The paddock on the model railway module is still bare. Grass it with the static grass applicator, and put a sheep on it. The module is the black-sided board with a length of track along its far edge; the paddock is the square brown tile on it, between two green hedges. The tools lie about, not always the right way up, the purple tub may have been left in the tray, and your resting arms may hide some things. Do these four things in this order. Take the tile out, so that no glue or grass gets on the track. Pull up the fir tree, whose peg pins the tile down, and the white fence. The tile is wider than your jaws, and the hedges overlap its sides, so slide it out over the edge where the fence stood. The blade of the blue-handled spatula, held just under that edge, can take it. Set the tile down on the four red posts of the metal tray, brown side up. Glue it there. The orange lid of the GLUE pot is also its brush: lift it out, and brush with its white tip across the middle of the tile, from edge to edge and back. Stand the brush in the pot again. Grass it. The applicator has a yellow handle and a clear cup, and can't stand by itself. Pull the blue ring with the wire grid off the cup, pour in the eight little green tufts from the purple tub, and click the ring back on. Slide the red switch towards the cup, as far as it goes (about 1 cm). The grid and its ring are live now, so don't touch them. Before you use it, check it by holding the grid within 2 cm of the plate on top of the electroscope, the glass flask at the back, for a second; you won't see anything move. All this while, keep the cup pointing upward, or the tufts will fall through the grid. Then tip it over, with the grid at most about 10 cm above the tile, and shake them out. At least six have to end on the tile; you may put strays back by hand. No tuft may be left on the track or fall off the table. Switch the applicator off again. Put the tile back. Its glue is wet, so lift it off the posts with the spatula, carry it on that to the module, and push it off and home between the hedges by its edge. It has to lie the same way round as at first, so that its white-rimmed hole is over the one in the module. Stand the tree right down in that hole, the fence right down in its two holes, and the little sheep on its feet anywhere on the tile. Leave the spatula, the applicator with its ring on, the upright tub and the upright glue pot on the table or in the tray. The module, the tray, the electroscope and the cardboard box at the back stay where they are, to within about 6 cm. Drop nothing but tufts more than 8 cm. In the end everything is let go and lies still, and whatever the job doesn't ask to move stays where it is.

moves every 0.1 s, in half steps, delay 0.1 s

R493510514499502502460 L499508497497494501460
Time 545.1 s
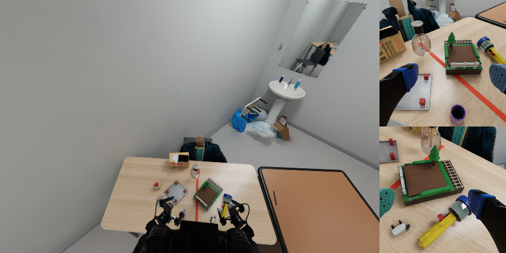C546 R560754323464544582587486547096e578719232 L489744322567529568571500430095e441718238

R487520527498506504460 L496518494493488501460
R478530545500508504471 L494526490488480501462
R470534555501508507490 L491532487484476501481
R477524546501506507500 L495526488487480500492
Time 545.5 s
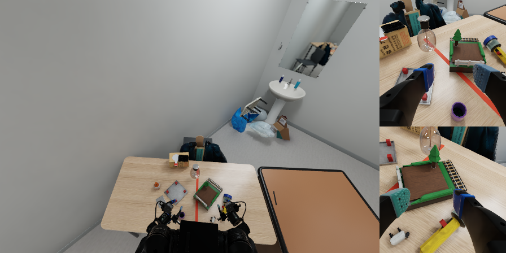C546 R556758329465545582589488545056e577723236 L487747322560532574578498437049e443718236

R478522549502508505500 L495526488487480500500
R472530555500508504500 L492528489487476500500
R468532555498508508500 L491530487487476500500
R469528558501508507500 L491534487485476499500
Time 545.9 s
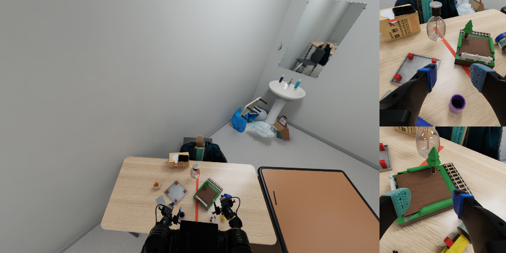C546 R550764339467543584591492541055e571732245 L485752321546539580588494452045e449718231

R467530562501508507500 L489538486484474501500
R467528557500508509500 L491536487484476501500
R467528557503508508500 L490538484484474501500
R466532559501508507500 L490540484482470500500
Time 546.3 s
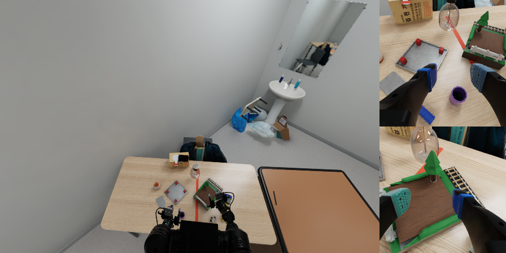C546 R545771350469542585593496536055e565737255 L482757320532546583594492468045e455718228

R472526546499506506500 L495534484485478499500
R478516540500504504500 L493532487487476500500
R480516535500504504500 L487538489484468501500
R484510523 L489544486480464499500e529510501
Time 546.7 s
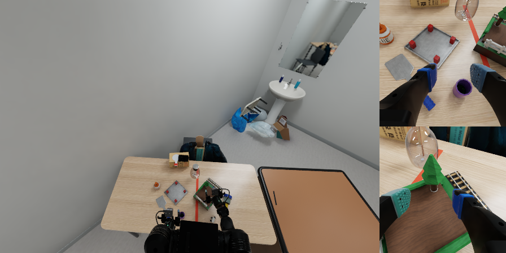C546 R540776357471542586594499533055e561739262 L480764317515555582599490488045e461719227

R493502510 L491542487480464499500e520512505
L494542486482466500500
L494542486482466500500
L492544485480464499500e524520514
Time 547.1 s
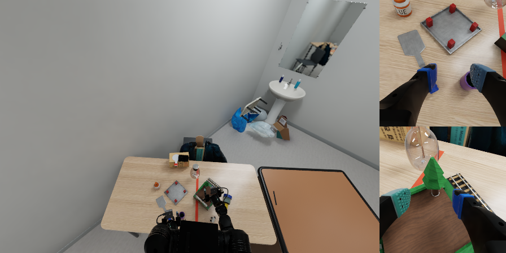C546 R539776358470541586595500533055e560740265 L477771315495565576599491514045e467721228

Re512498504 L493542487483464498500e520522519
Re512498504 L494540490484470501500
L492536489484470501500
L495528493487476498500
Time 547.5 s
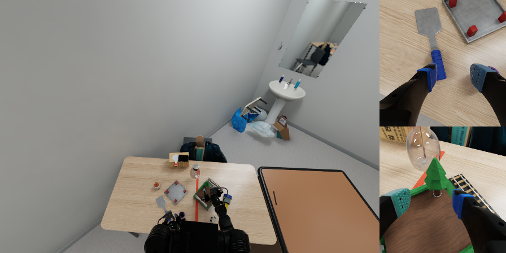C546 R539776359470541586595500533055e561739265 L474779312477573565592495538045e472724230

L496522494491482500500
L495520493491484500500
L497520492491486500500
L498518495493486501500
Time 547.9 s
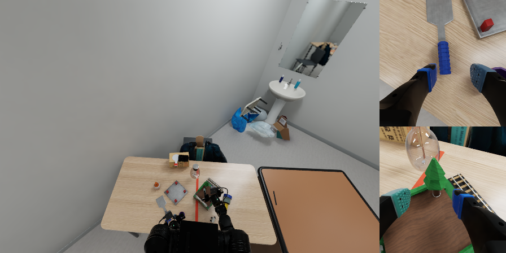C546 R539776359471541586595500532055e561739265 L473782311471576558588497548045e476726232

L500512496496490500500
L500512496494490499500
L496516494493488501500
L500514496496492500500
